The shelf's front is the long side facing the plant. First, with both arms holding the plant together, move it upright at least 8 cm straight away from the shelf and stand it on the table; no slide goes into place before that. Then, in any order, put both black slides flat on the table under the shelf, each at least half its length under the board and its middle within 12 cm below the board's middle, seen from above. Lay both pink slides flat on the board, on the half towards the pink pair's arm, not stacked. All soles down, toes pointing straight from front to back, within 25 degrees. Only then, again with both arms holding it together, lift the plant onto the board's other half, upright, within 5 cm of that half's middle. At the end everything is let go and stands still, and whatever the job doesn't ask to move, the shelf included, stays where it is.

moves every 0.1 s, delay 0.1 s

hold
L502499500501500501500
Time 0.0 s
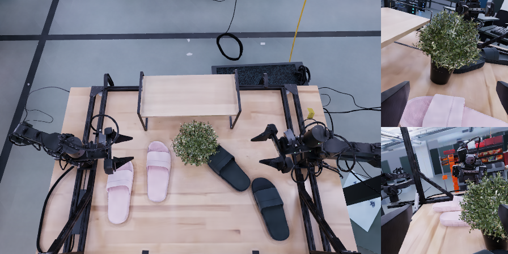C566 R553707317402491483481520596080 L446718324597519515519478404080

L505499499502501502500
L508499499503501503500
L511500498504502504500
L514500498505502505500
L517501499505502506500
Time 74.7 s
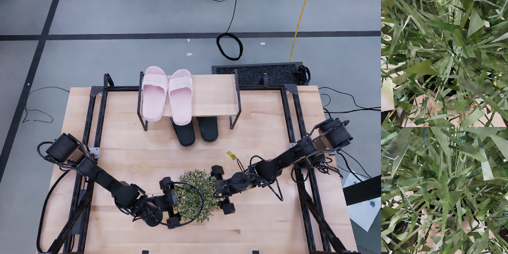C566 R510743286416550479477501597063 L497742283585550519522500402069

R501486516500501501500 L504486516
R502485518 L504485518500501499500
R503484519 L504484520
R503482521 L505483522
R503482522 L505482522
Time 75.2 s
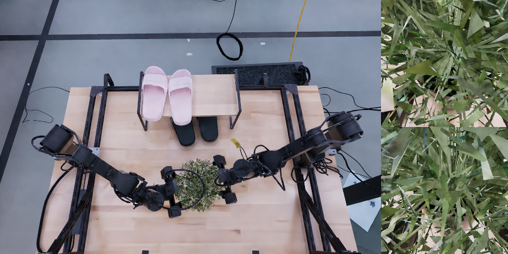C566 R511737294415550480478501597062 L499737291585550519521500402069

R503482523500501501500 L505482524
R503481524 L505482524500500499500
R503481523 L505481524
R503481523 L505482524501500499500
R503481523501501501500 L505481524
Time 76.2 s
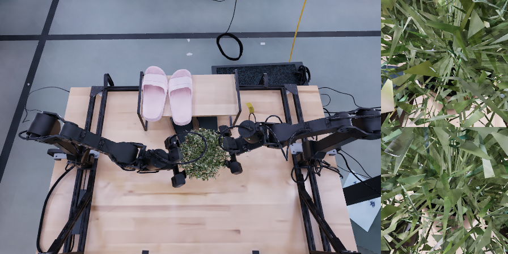C566 R515721319415550482480501598062 L503720315585550518520500402069

R503481523 L505481523
R504480523501501501500 L505481523
R504480523 L505481523501501499500
R503480523 L505481523
R502485519 L505485519
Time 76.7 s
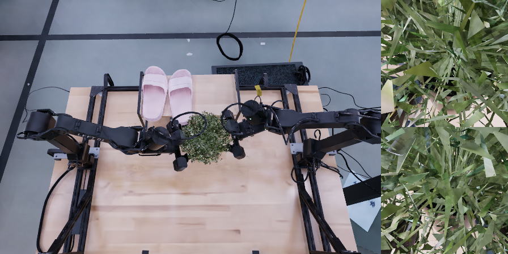C566 R517713331415550483481501598062 L505712327585549517519500402069

R502488514 L504489514
R502490512 L503491512
R501491511 L503492512
R501491512500501501500 L503492512
R502492513 L503493513
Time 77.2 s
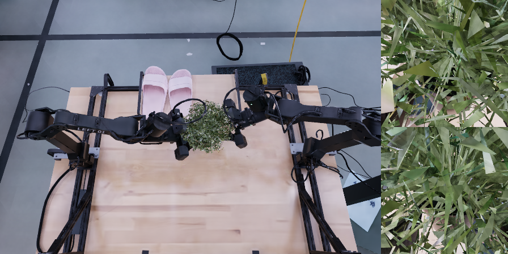C566 R518709337415549483481501598062 L506708334585549517519500402069

R502493513 L504493514500501499500
R501493513 L504494513
R501495512 L503495513
R501496513501500501504 L503496513
R502496513 L504496513
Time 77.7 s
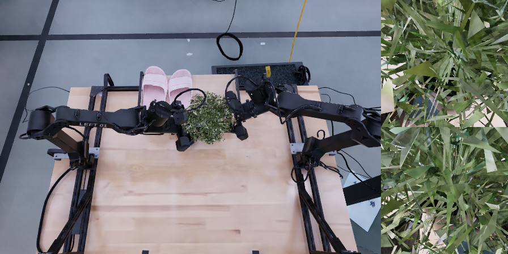C566 R520707344414549484482502598061 L507706341586549516518500402069

R502495513 L503496513
R501497513 L503497513501501499500
R501497513 L504497514
R502497514 L504498514
R501498513 L503498513
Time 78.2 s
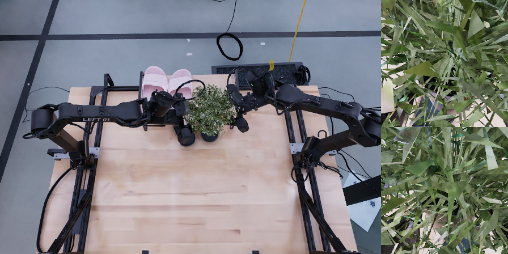C566 R521706351414549485483501599061 L509706347586549516518500402069

R501497513 L503498513
R501498513 L504498514
R502498513501500501500 L504498514500501500500
R502498512 L503498512
R501498512 L503498513
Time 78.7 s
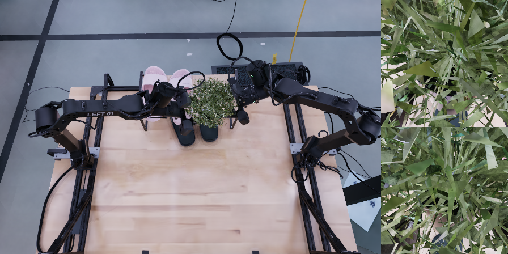C566 R522706358414549485484501599061 L510706355586549515517500402069

R501497513500500500500 L504498513
R502498514 L504498514
R502498513 L503498513
R501498513 L503498514501501499500
R501498513 L504499513
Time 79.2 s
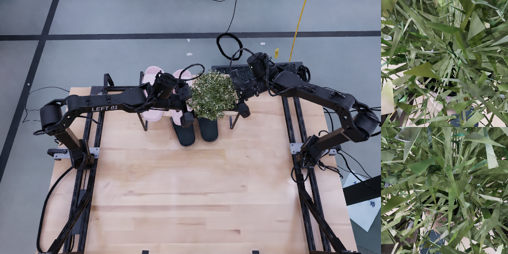C566 R523706365414549486484501599061 L511705362586549515517500401069

R502498514 L504499514
R502499512 L504498512
R501498512500500501500 L503498513
R501498513 L503498513
R502498514 L504498513500501500500
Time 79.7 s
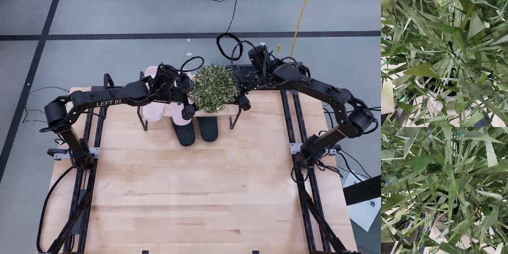C566 R524706373414549486485501599061 L512705369586548514516500401069

R502499512 L504499512
R501499512501500500500 L503499512
R501499512 L503498512
R501498512 L503498512
R501498510 L503499510500501500500
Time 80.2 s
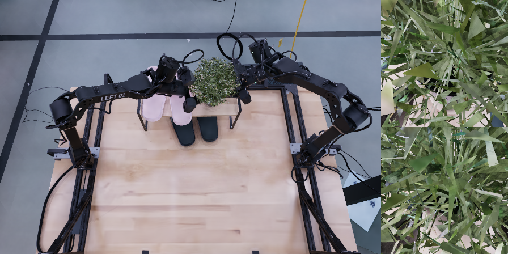C566 R526706379414549487485501599061 L513706376586549514516500401069

R501499509 L503499509
R501500509 L503500509
R501500508 L503501508
R500499506 L503499507
R500498506500500501500 L502499506
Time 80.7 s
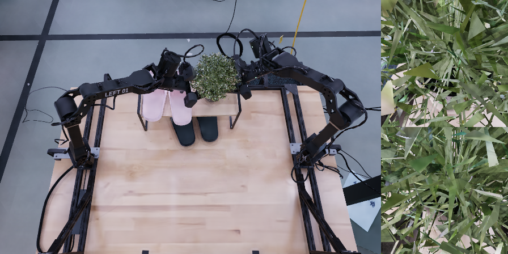C566 R527707384414549487486501599061 L514706381586549513515500401069

R499499503 L502499503
R499500502 L502500502501501499500
R500501503 L502501503
R499500503 L502501503
R499501503 L501501503
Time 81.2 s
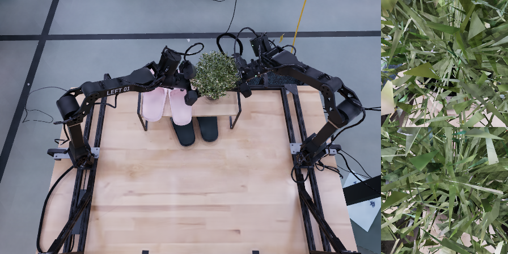C566 R527708386414549487486501599061 L515707383586549513515500401068

R499501503 L501500503
R500500502 L502501502
R500500502 L502501503
L502500502
R499501500 L501501501
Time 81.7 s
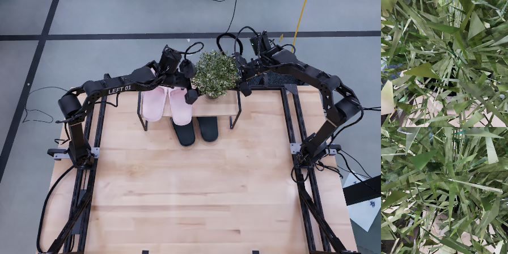C566 R527708388414549487486501599061 L515708385587548513515500401068

R499502500 L501502499
R499504499 L501503500
R499503500 L501504500
R498503500 L501504499
R498503499 L501504500
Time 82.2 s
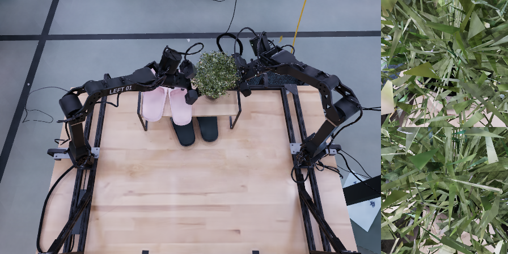C566 R527710388414549487486501599061 L515709385587548513515500401068

L501502499
R499500498
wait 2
R499500498
R499500498
R498500498
R498500498 L501500498
R499499499
R499499499500500500520 L501500499500501500514
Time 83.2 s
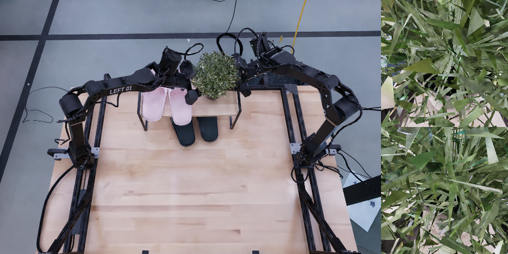C566 R527710388413548487486501599060 L515710385587548513515500401068

R499500498500500500520 L501500499500501500512
R499500498500500500513 L501499498500500500509
hold
R505498501 L495498500
R510494502 L490494499
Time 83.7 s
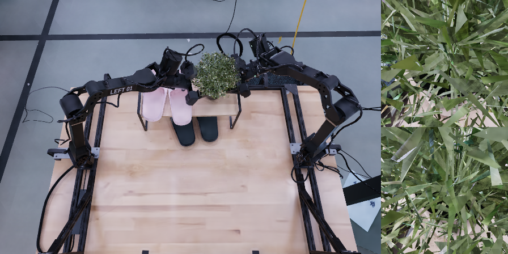C566 R527710387413548487485501599079 L515710385587548513514500401079

R516490503 L485490498
R518487502 L482488498
R523485503 L477486497
R526484503 L474484496
R530481504 L470481495
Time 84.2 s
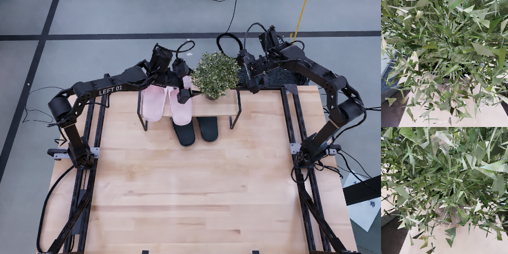C566 R537704389413548487486501599079 L505703383587548513515500401079

R532479505500502500500 L468479495500499500500
R528481504500506500500 L472483497499494501500
R523485503501510499500 L477486498499490500500
R517489502500510499500 L482490498500490500500
R515491503500509500500 L485491499500491500500
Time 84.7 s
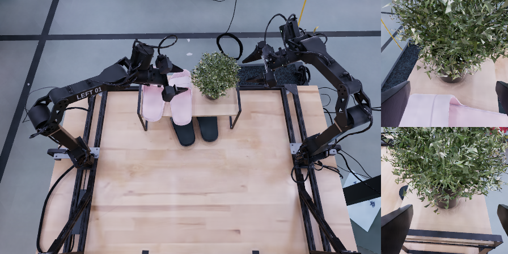C566 R550695391412548496496500600079 L493695382585548522525500403079

R508496502500505500500 L492495499500495500500
R502499500 L497499499
hold
hold
hold
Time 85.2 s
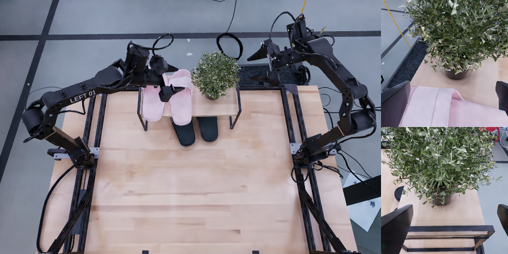C566 R551694392412548500500500600079 L491693381584548525529501404079

hold
hold
hold
hold
hold
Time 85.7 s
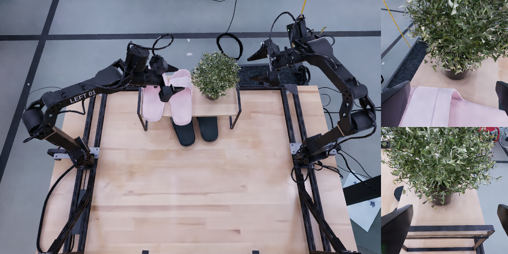C566 R552694392412548500500500600079 L491693381584548525529501404079

hold
hold
hold
hold
hold
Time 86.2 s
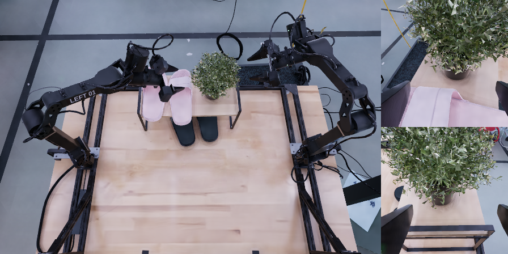C566 R552694392412548500500500600079 L491693381584548525529501404079

done
